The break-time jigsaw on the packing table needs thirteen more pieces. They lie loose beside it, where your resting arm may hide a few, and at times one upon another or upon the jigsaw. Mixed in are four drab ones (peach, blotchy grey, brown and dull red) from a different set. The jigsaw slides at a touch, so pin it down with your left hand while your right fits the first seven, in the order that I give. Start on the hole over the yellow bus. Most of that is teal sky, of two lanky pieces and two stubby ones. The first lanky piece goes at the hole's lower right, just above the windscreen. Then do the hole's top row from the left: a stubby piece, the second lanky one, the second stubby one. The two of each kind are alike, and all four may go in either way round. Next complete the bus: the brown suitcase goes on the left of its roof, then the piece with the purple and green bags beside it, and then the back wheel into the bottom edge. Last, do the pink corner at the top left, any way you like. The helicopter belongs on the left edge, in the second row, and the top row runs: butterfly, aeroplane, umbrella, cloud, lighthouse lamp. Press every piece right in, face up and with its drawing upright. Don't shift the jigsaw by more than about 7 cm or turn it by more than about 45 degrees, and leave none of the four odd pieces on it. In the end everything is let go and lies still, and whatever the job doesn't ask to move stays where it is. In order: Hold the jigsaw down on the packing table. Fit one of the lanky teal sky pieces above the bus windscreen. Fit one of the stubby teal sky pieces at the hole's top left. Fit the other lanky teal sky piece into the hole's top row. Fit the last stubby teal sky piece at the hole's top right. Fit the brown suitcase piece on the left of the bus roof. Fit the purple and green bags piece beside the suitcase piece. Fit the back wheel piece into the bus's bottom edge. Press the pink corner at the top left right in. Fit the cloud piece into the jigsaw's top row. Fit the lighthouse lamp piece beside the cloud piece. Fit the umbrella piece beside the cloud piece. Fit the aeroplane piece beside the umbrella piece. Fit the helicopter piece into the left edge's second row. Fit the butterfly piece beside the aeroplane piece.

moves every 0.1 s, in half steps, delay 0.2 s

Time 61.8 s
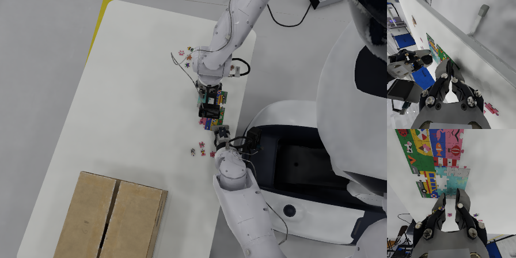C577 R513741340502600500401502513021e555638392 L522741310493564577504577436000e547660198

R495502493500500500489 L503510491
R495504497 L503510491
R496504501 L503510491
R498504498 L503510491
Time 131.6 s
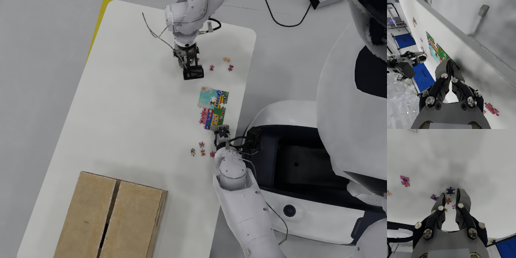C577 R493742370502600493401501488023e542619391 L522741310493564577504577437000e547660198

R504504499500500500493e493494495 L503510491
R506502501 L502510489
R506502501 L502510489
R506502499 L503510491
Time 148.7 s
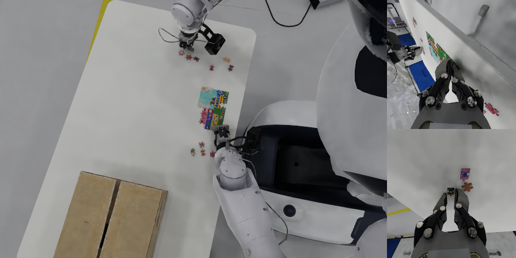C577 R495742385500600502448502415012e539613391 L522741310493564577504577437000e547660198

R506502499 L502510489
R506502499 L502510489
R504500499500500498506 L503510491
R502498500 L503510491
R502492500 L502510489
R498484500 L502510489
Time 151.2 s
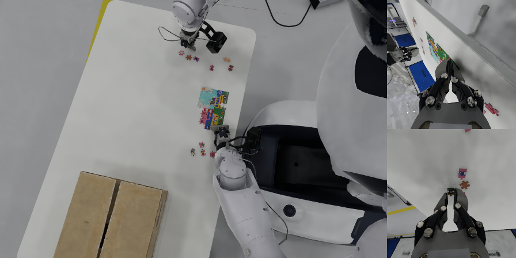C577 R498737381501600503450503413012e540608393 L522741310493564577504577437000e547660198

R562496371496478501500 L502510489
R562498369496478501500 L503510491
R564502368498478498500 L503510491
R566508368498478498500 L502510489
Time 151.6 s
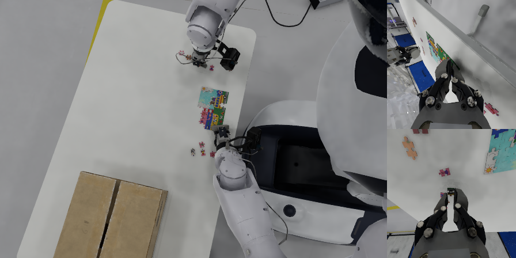C577 R510736357499600503463503407012e538608390 L522741310493564577504577437000e547660198

R565514374498478498500e482542460 L502510489
R564518380498480498500 L503510491
R547518414498486498500 L502510489
R533518442497490496500 L502510489
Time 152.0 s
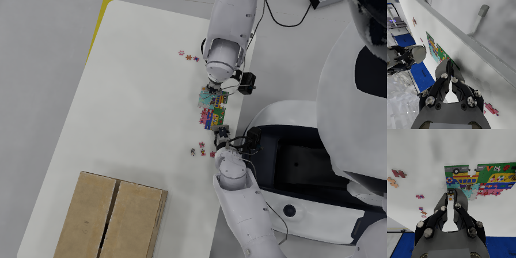C577 R520738337499600503475503403012e535613384 L522741310493564577504577437000e547660198

R512514476e485502470 L503510491
R502510489e484494476 L502510489
R496504501 L502510489
R496500499 L503510491
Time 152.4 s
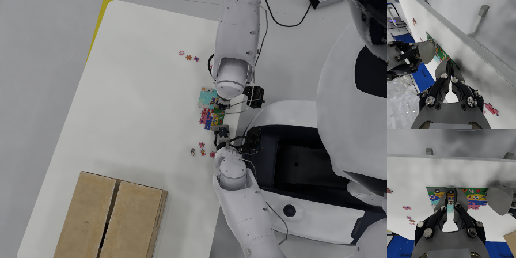C577 R525741330501600502479502402012e532616379 L522741310493564577504577437000e547660198

L502510489
L502510489
L503510491
L503510491
L502510489
L502510489
L503510491
L503510491
L502510489
L502510489
L502510489
R500500500500500500514 L503510491
L503510491
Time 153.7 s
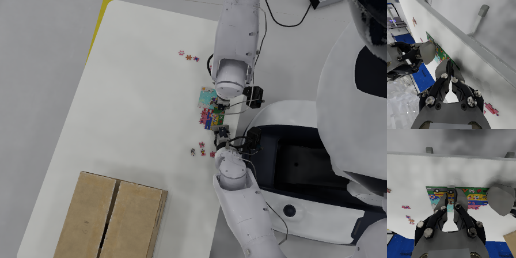C577 R524741330500600502479502402014e532616378 L522741310493564577504577437000e547660198

L502510489
R500500500500500500492 L502510489
R500500500500500500490 L503510491
R500500500500500500493 L503510491
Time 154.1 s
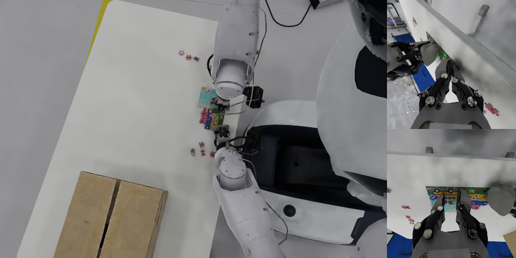C577 R524741330500600502479502402020e532616378 L522741310493564577504577437000e547660198

L502510489
L502510489
L503510491
L502510489
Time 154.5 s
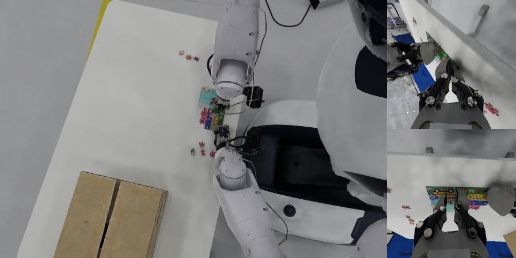C577 R524741330500600502479502402016e532616378 L522741310493564577504577437000e547660198

L502510489
L502510489
R500496500 L502510489
R500494500 L503510491
R504496499500500500484 L503510491
R506500501500500500484 L502510489
R506504501500500500493e492490487 L502510489
R504506501e489490483 L503510491
R500506502 L503510491
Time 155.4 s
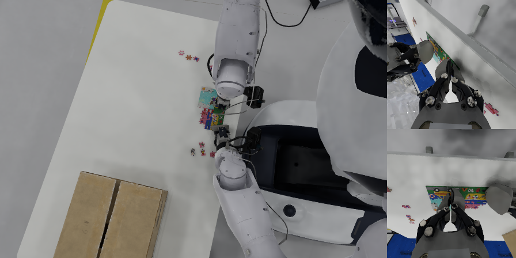C577 R525741329500600502479502402000e531615377 L522741310493564577504577437000e547660198

R498506500 L502510489
R504506501 L502510489
R511506504 L503510491
R511506504 L503510491
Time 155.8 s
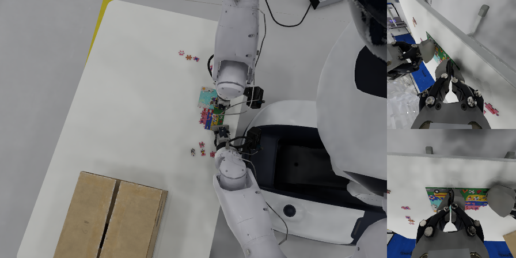C577 R525742330500600502479502402000e530615375 L522741310493564577504577437000e547660198

R509504503e497496494 L502510489
R509504503e497496494 L502510489
R509504503 L502510489
R509504503 L503510491
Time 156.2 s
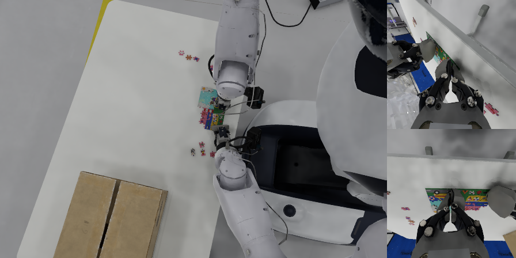C577 R525742330499600502479502402000e530614375 L522741310493564577504577437000e547660198

R509504503 L502510489
R509504503 L502510489
R509504503 L503510491
R509504503 L502510489
R509504503 L502510489
R509504503 L503510491
R509504503 L502510489
R509504503 L502510489
R502500502 L503510491
R498496498 L502510489
R498490498 L502510489
R498486498 L503510491
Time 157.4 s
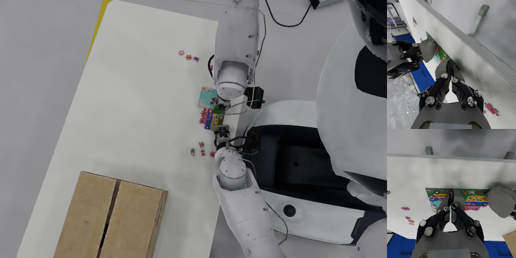C577 R525742330500600502479502402000e530613375 L522741310493564577504577437000e547660198

R474474530498502500522 L502510489
R448462565498502500522 L502510489
R438486581502502502517e503460520 L503510491
R444516570 L503510491
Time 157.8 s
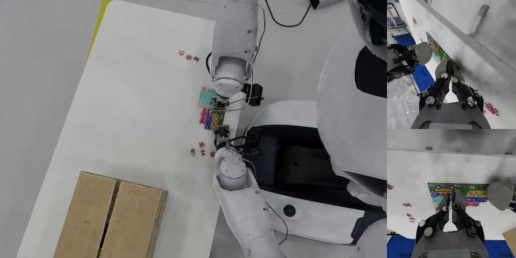C577 R520737335501600501480501402017e530610376 L522741310493564577504577437000e547660198

R472520541 L502510489
R494512513 L502510489
R508508497 L503510491
R506504499 L502510489
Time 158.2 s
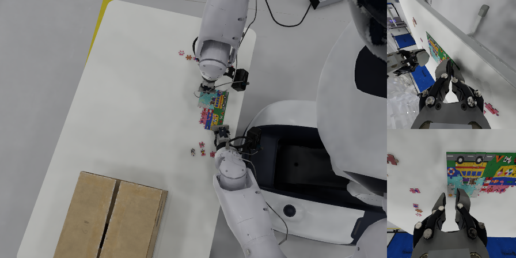C577 R513739344499600502479502402021e530607378 L522741310493564577504577437000e547660198

R504502499 L502510489
L503510491
L503510491
L502510489
L502510489
L503510491
L503510491
L502510489
L502510489
L502510489
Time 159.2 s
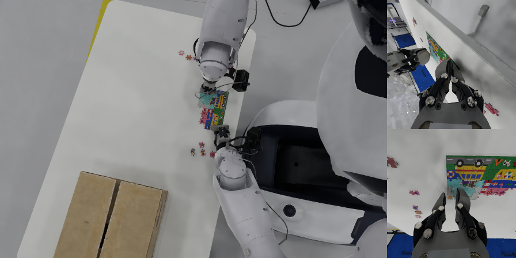C577 R513740344500600502479502402021e530607378 L522741310493564577504577437000e547660198

L503510491
R500502500500500500478 L502510489
R500504500500500500478 L502510489
R498506500500500500488 L503510491
R500508500 L502510489
R500508500 L502510489
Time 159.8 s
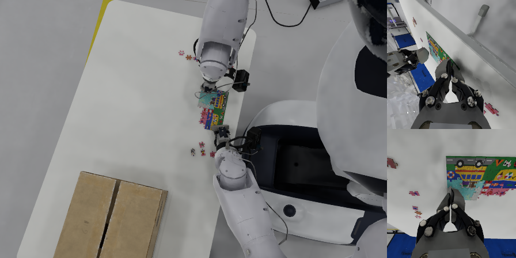C577 R513741344500600502479502402000e530608378 L522741310493564577504577437000e547660198

R500506500 L503510491
L503510491
R500502498 L502510489
R499502496 L502510489
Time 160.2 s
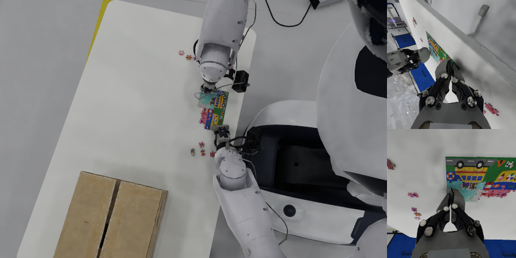C577 R513742344500600502479502402000e530609377 L522741310493564577504577437000e547660198

R499500492 L503510491
R501500494 L503510491
R504502497 L502510489
R502502502 L502510489
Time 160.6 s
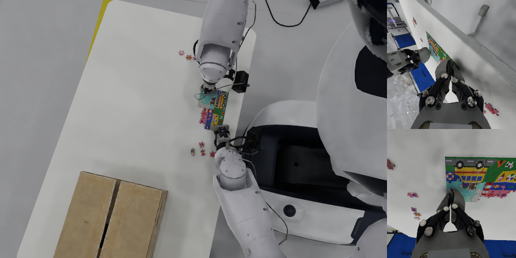C577 R513742343500600502479502402000e530609377 L522741310493564577504577437000e547660198

R503502504 L502510489
R501500504 L503510491
R499500504 L503510491
R496500503 L502510489
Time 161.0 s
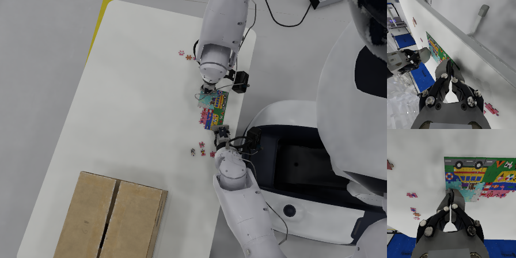C577 R513742343500600502479502402000e530609377 L522741310493564577504577437000e547660198

R496500503 L502510489
R496500501 L503510491
R496500499 L503510491
R498502500 L502510489
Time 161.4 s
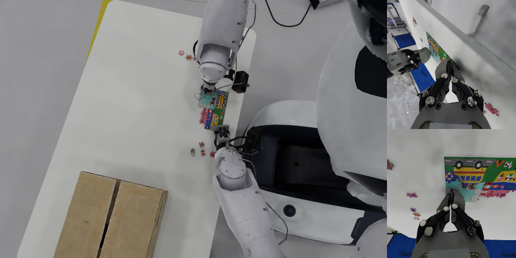C577 R513742343500600502479502402000e530609377 L522741310493564577504577437000e547660198

R500502502 L502510489
R505504503 L502510489
R509506503 L503510491
R509506503 L503510491
R507504503 L502510489
R507504503 L502510489
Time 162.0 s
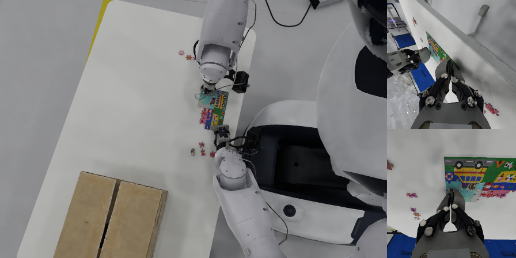C577 R513742343499600502479502402000e530609377 L522741310493564577504577437000e547660198

R507506503 L503510491
R507506503 L502510489
R509504503 L502510489
R509504503 L502510489
R507504503 L502510489
R507504503 L503510491
R507506503 L503510491
R507506503 L502510489
R507504503 L502510489
R507504503 L503510491
R502500502 L503510491
R498496500 L502510489
R496494501 L502510489
R496492501 L502510489
R498490500500502500524 L502510489
R502490502500502500524 L503510491
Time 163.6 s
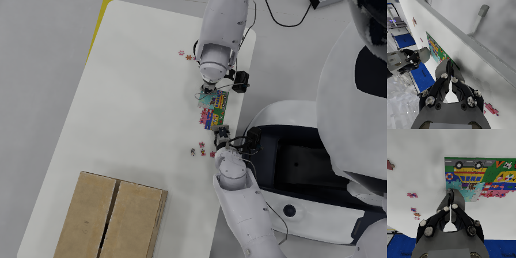C577 R513741343500600502479502402000e530609377 L522741310493564577504577437000e547660198

R500494502500500502518 L502510489
R496496503500500502505 L502510489
R496498503 L502510489
R496498503 L503510491
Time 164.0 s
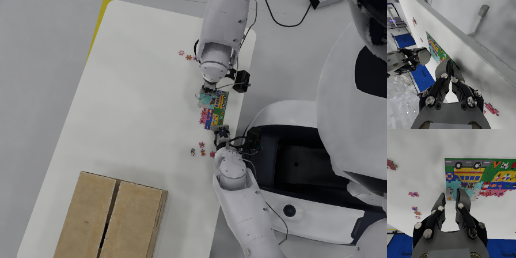C577 R514740343500600502479502402023e530608378 L522741310493564577504577437000e547660198

R496498503 L503510491
R496498503 L502510489
L502510489
L503510491
L502510489
L502510489
L503510491
L502510489
L502510489
R496502503500500500476 L503510491
R493504507500500500476 L503510491
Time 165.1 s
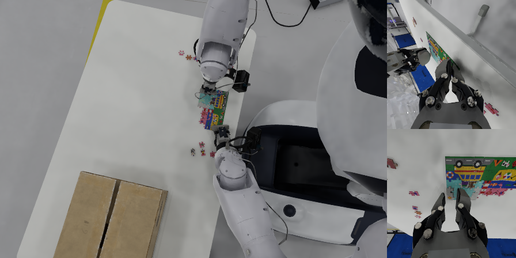C577 R513740343500600502479502402023e530607378 L522741310493564577504577437000e547660198

R495506505500500500487 L502510489
R500508502 L502510489
R504510499 L502510489
R504510497 L502510489
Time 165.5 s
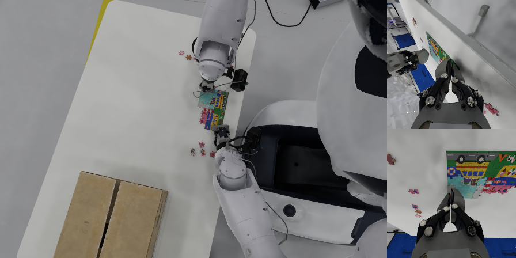C577 R512741344499600502478502402000e530608378 L522741310493564577504577437000e547660198

R506508499 L503510491
R508506499 L503510491
R508504497 L502510489
R506502497 L502510489
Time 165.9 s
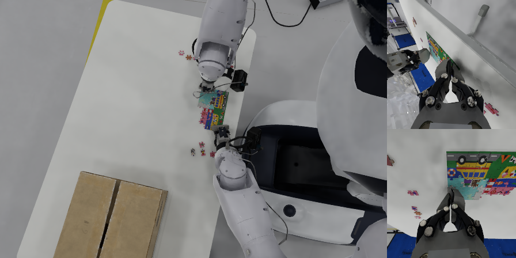C577 R512742344499600502478502402000e530609378 L522741310493564577504577437000e547660198

R505502495 L503510491
R505502495 L502510489
R505502495 L502510489
R505502493 L503510491
R505502493 L503510491
R503502493 L502510489
R503502495 L502510489
R504502497 L502510489
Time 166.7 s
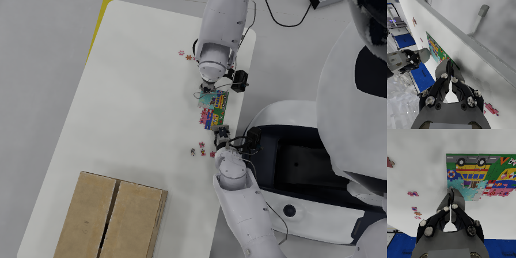C577 R512742344499600502478502402000e530609377 L522741310493564577504577437000e547660198

L503510491
L503510491
L502510489
L502510489
L502510489
L503510491
L503510491
L502510489
L502510489
R502502498 L503510491
R501502496 L503510491
R501500496 L502510489
R501500494 L502510489
R501500494 L503510491
R501502496 L502510489
R502502498 L502510489
L503510491
L503510491
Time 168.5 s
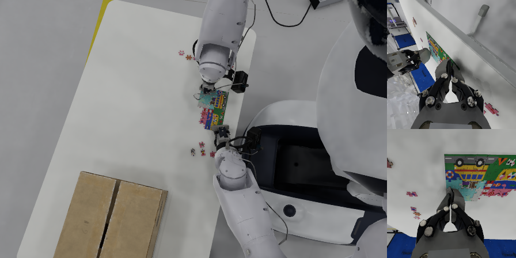C577 R513742343500600502479502402000e530609377 L522741310493564577504577437000e547660198

L502510489
L502510489
L502510489
L503510491
L503510491
L502510489
L502510489
L502510489
R500498498 L503510491
R498496500 L503510491
R496494499 L502510489
R496492501 L502510489
R492490501492496501524 L502510489
R492490503482492503524 L503510491
R494496513490496504518 L503510491
R496500515500502500505 L502510489
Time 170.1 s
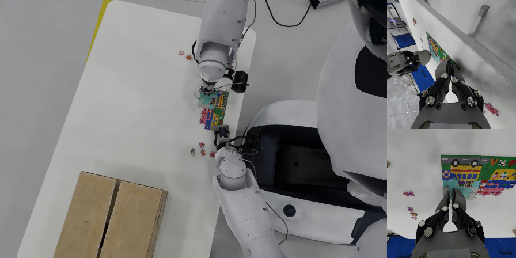C577 R512740341499600494482494402019e530608378 L522741310493564577504577437000e547660198

R495502505 L502510489
R495506505 L503510491
R498506500 L503510491
R498504500 L502510489
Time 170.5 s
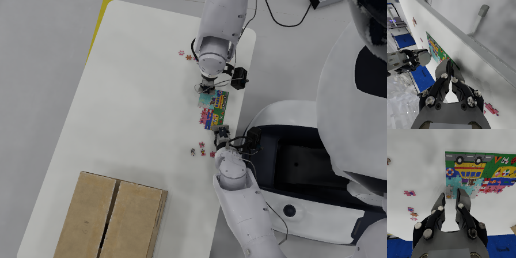C577 R512741343499600494482494402023e531607380 L522741310493564577504577437000e547660198

L502510489
L503510491
L502510489
L502510489
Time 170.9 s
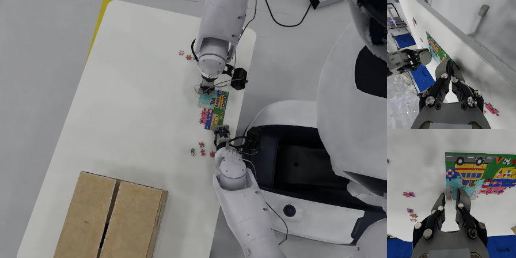C577 R511742343499600494482494402023e531608379 L522741310493564577504577437000e547660198

L503510491
L503510491
L502510489
L502510489
L503510491
L502510489
L502510489
L503510491
L503510491
R500500498 L502510489
R499500496 L502510489
R499500496 L503510491
R499500496 L503510491
L502510489
L502510489
L503510491
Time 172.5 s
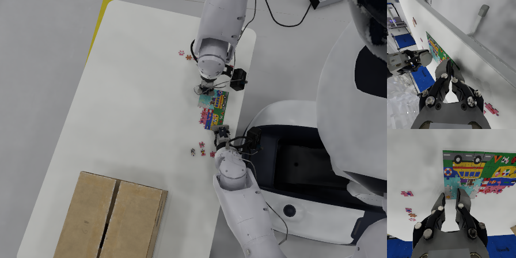C577 R511741342499600494482494402023e531608379 L522741310493564577504577437000e547660198

L502510489
L502510489
L503510491
L503510491
L502510489
L502510489
L502510489
L503510491
L503510491
L502510489
R500498502 L502510489
R501496504 L503510491
R503494506508502499500 L503510491
R504494510518504497500 L502510489
R500496498512500498476 L502510489
R497498494502498502476 L503510491
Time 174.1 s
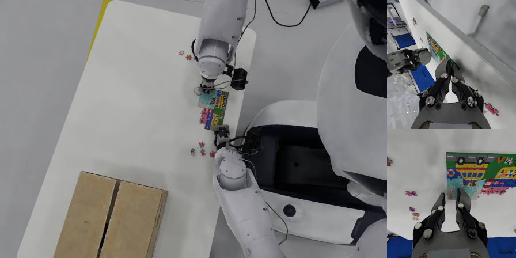C577 R512741344501600501479501402023e530608378 L522741310493564577504577437000e547660198

R498502500500500502487 L503510491
R500506502 L502510489
R500506502 L502510489
R500506500 L502510489
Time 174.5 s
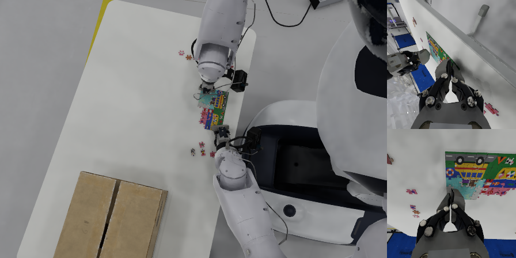C577 R512741344500600502480502402000e529608377 L522741310493564577504577437000e547660198

R506506501 L502510489
R510506500 L503510491
R508504501 L503510491
R509504503 L502510489
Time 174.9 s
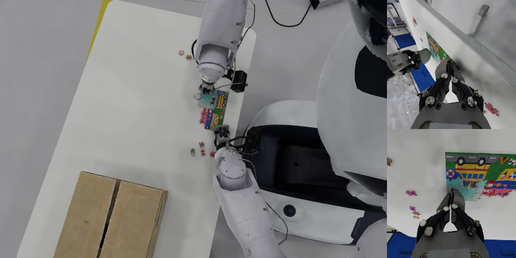C577 R512742344499600503480502402000e530609377 L522741310493564577504577437000e547660198

R509504503 L502510489
R508504501 L502510489
R508504501 L502510489
R508504501 L503510491
R509504503 L503510491
R509504503 L502510489
R508504501 L502510489
R508504501 L503510491
R509504503 L502510489
R509504503 L502510489
R508504501 L503510491
R502500500 L501504496
R498496500 L500498502
R498490500 L498490502
R496484499 L498482502e479486493
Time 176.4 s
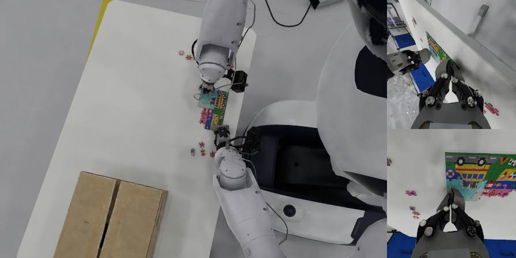C577 R512742344500600502480502402000e530608377 L522741310493565576504576436000e547660198

R486476516500500498524 L496472490507492495500e486482476
R477470534500498500524 L496468476511484492500
R448472577500496502518 L494450440521464482540
R432478606 L488426415534446474540
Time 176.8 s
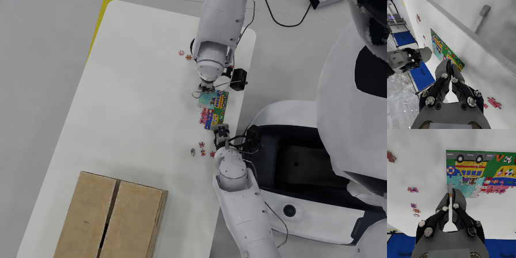C577 R510738346500600502481502402019e530606378 L521736308490562578510578439000e548657192

R415488629503498504500 L482434389536442472534
R419498624502496502500 L480440388538442472516
R434506608 L473452383536442470505
R448512591504498501500 L473460383536442470500
